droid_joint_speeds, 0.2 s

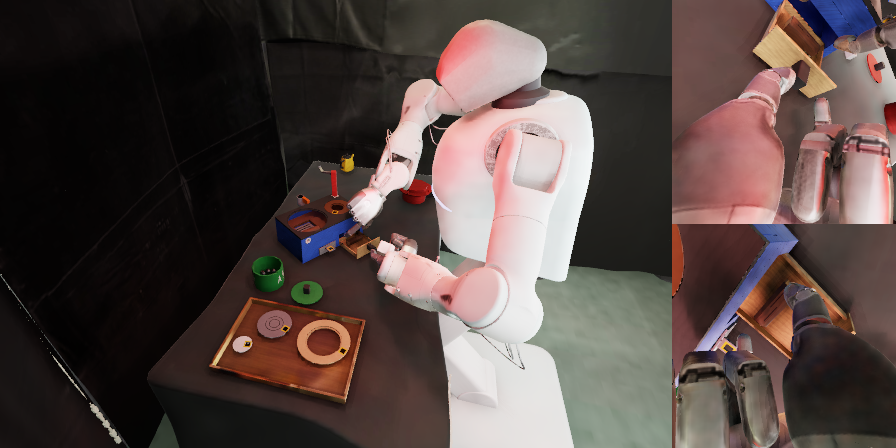R joints 89 -27 -27 106 -129 29 -24, 400 -4 61, 41 -28 -87, -60 -80 -3, 59, tips -52 -62 200, -50 -133 201, -24 -78 95, -3 -79 90, 15 -86 80. L joints 15 -57 33 108 94 -30 -22, 307 64 54, 81 -56 -17, -57 -82 0, 32, tips -48 75 196, -47 115 196, -26 77 97, -6 78 92, 12 85 81. Camera 159 968 784, 24 -78 -58, -95 -30 0

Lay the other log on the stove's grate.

[-0.03, 0.01, -0.02, -0.04, -0.03, -0.04, -0.01, 0.38, 0.000, 0.000, 0.000, 0.000, 0.000, 0.000, 0.000, 0.000, 0.000, 0.000, 0.000, 0.000, 0.000, 0.000, 0.000, 0.00, 0.00, 0.00, 0.00, 0.00, 0.00, 0.00, 0.64, 0.000, 0.000, 0.000, 0.000, 0.000, 0.000, 0.000, 0.000, 0.000, 0.000, 0.000, 0.000, 0.000, 0.000, 0.000]
